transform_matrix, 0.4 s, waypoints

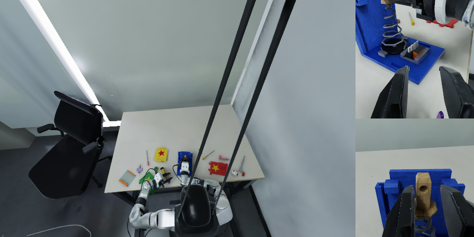R 368 -2 121, 98 -19 1, -19 -98 1, 21. L 262 115 83, 39 -90 -18, -92 -40 0, 28. Camera -77 75 1094, 65 -4 -76, -9 -100 -2
right matrix: -0.008 -0.192 0.981 0.368 0.009 -0.981 -0.192 -0.002 1.000 0.007 0.010 0.121; gripper: 0.021
left matrix: 0.072 -0.918 0.390 0.262 -0.162 -0.396 -0.904 0.115 0.984 0.002 -0.177 0.083; gripper: 0.028

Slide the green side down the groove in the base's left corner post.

right matrix: -0.012 -0.177 0.984 0.337 0.008 -0.984 -0.177 0.005 1.000 0.005 0.013 0.121; gripper: 0.020
left matrix: 0.072 -0.918 0.389 0.262 -0.161 -0.396 -0.904 0.115 0.984 0.002 -0.177 0.083; gripper: 0.026
